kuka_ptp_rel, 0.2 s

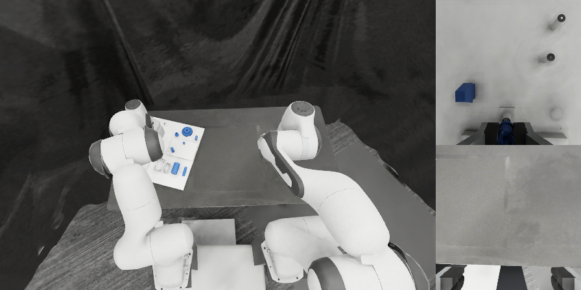R joints 1 -39 0 -158 1 120 46, 334 -243 317, 2 1 -100, -1 -100 -1, 78. L joints 10 39 3 -109 -2 150 77, 611 385 43, 2 2 -100, -32 -95 -2, 12. Camera -95 38 1197, 47 -3 -88, -7 -100 -1

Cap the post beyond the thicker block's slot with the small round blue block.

R: GRIP(78.0)
L: PTP_REL {A1 -0.08, A2 -0.07, A3 0.07, A4 -0.05, A5 -0.06, A6 -0.01, A7 0.04}
L: GRIP(0.0)
